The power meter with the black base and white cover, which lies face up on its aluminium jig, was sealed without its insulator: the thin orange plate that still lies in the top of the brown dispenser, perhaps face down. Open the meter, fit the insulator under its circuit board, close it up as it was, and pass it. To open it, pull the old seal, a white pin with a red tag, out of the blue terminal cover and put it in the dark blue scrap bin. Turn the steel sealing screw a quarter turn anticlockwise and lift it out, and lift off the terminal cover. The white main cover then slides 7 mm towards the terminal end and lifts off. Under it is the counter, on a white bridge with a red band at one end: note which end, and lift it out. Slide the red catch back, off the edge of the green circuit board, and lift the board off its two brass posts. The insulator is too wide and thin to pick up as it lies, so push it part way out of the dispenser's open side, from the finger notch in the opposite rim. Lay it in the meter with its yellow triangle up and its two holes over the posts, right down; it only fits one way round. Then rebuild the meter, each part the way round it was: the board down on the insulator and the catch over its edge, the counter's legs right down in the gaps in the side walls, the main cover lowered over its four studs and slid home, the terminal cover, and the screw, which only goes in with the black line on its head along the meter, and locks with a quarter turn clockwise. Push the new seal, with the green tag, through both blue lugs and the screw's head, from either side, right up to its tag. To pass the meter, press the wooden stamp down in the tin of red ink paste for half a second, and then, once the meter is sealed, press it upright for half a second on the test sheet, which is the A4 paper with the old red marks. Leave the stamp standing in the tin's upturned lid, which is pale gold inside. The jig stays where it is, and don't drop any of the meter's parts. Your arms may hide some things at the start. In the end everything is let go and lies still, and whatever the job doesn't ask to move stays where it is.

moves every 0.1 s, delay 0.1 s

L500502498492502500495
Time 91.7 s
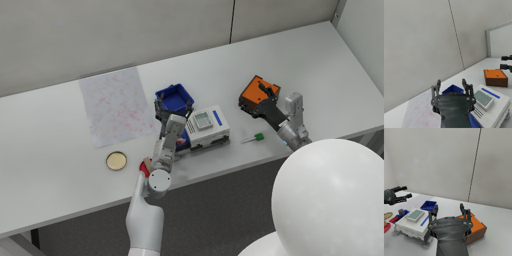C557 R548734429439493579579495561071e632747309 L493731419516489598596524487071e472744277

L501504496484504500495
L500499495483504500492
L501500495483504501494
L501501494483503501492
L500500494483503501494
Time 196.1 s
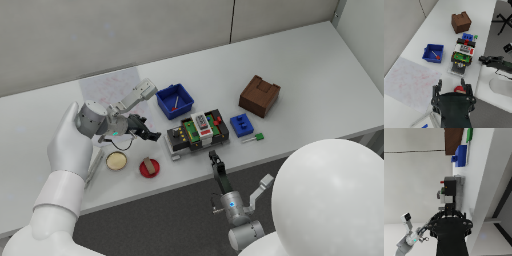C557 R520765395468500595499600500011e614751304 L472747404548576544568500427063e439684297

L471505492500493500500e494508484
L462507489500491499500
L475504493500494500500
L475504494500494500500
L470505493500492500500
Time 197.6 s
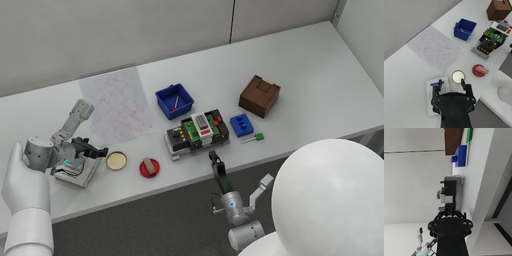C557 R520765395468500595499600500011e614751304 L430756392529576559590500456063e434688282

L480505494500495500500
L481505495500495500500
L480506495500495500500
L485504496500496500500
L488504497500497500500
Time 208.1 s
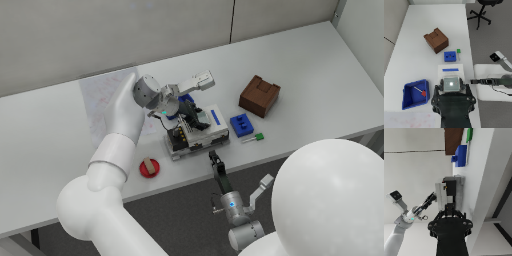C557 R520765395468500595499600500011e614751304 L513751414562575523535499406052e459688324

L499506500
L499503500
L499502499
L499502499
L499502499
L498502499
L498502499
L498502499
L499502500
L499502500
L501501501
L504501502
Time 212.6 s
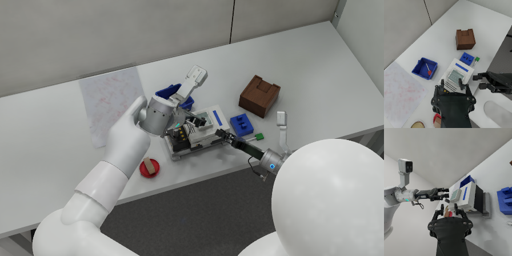C557 R525748404413499549530576557037e651726334 L506745414532576557587500451046e447696309

R512491518511487489505 L492499495500482499494
R513493518510487488508 L492498495500481499491e501510496
R513494517510487488505 L493499495500482499494e501506499
R512495517511487489507e498486515 L491499495500482500494
R512497518510487489505e495488515 L491499496500481500500
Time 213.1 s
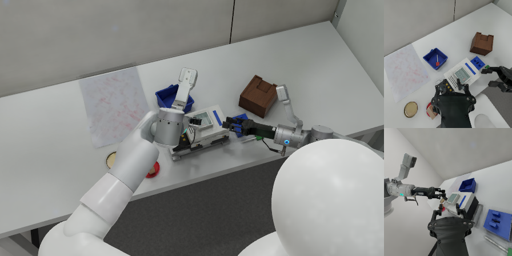C557 R531745410404511525527558577046e653716342 L500745411510576564599500485035e448702307

R512497519510487489507 L494499496500482499500
R511497519511487489505 L494499496500482499500
R510501517510487489507 L493500496500481500500
R510502517510487489505 L494500496501482499500
R509504516510487489500 L495502496501482499500e507497510
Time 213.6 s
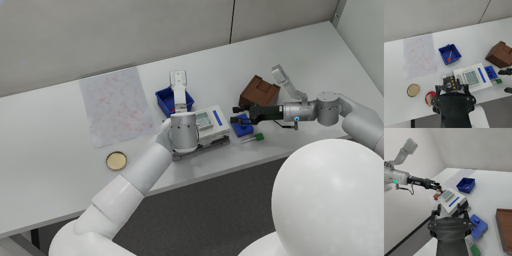C557 R536746417404527504515538591056e648710352 L494745410487575564598500520034e451705309

R509506516510487489500 L494504496500481499500e504483514
R508509514509487489500 L498501499500490500500
R507509514510487489500 L499497502
R505511511510487489500 L500498501
R505512510510487489500 Le496481504
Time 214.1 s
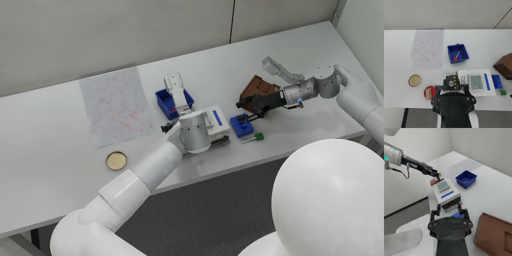C557 R541752423412547488498521598056e636704361 L493747409477576561593499536034e452702312

R504515508510487489500 Le495477505
R503515507510487489500 L497495502
R502514505509487489500
R501512504508489491500 L501501499
R500509503506492493500 Le497478504
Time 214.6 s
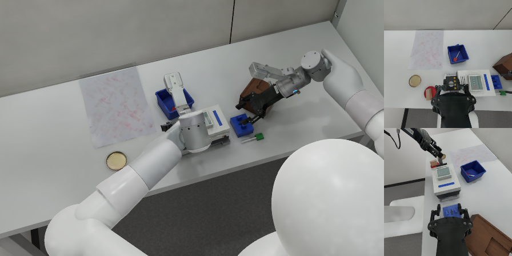C557 R543760425427564479477506597056e624700367 L493746409477576561594499535034e451697313

R500505501503496496500 Le497475505
R500504501503496497500 L496497502
R501507501504495496500
R500507501504494495500e487491504
R500507500504494495500e487490504 Le499482504
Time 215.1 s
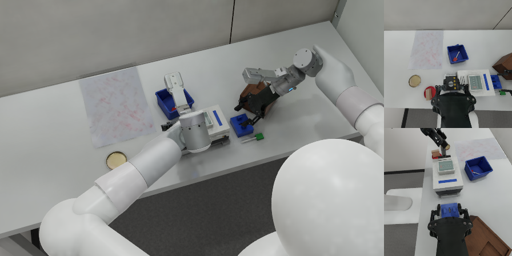C557 R543764426433571476469502595056e618698369 L493746409477576561594499535034e450692314

R502507501504494495500 Le499480504
R501504501502497497500 L497497501
hold
hold
hold
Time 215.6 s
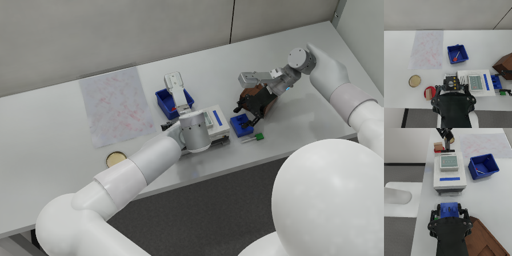C557 R543765426438574476464501593056e614696370 L493746409477576561594499535034e450689315

hold
hold
hold
hold
hold
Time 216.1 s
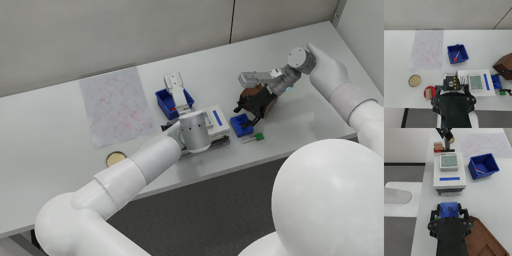C557 R543765426438575476465501593056e613696370 L493746409477576561594499535034e450688315

R500505500 L500506500
R501509501 L500510499
R501511500 L500512499
R501510499 L500510499e502496503
R501509498500499500500 L500509499e502494503
R501509498 L500507500
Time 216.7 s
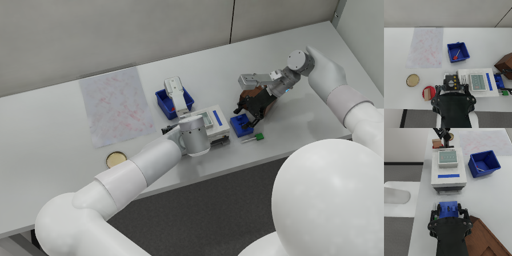C557 R543769426438575476465500594056e611697369 L493751408478576561593499536034e450688315

R500506499 L501505501
R500505499 L501505501
R500506498 L501506500
R500505498500499501460 L500505499500500501466e502496503
R500503499500499501460 L501502500500500501466e502495503
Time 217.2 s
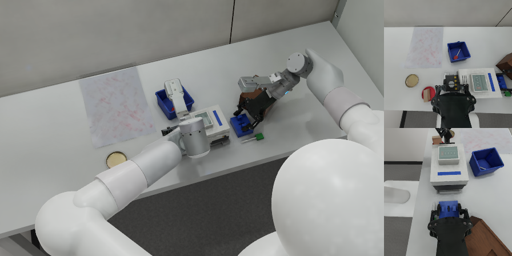C557 R544772426438575476464500593046e608699369 L492753408477576561593499536022e451688315

R500501499500500500460 L501499501500500501478
R499500499500500500460e503497501 L501499501500500500482
R501500499499500500460 L501499501500500500482
R503501500500500499460 L501499501500500500482
hold
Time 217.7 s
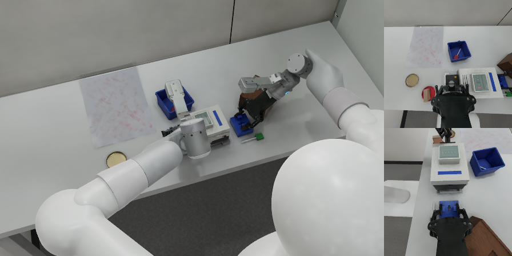C557 R544772426438575476464500593044e608698369 L493753408477576561593500536018e451687316

hold
hold
hold
hold
hold
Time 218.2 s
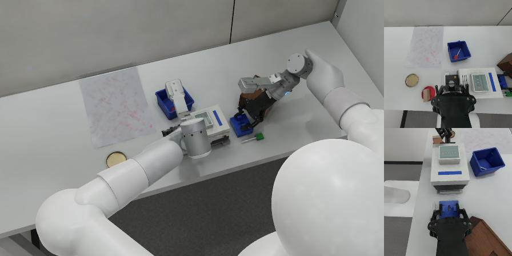C557 R544772426438575476464500593044e609698369 L493753408477576561593500536018e451686316

R500496500 L500486500
R500492500 L500473501
R498478501 L489476496
R497466501 L478487490
R497464501 L474496487
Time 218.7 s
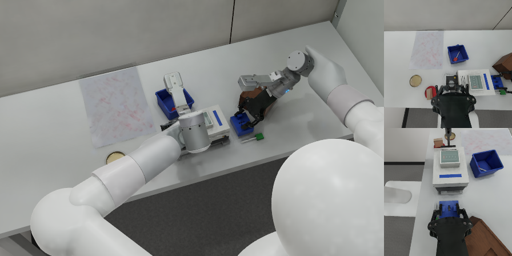C557 R543765425439575475464501593044e613695370 L489745407477575562593500536018e448683312

R493465500 L475498486
R488464498 L472500484
R485461497 L467501483
R489471499 L477501488
R484474497e501481502 L477502488
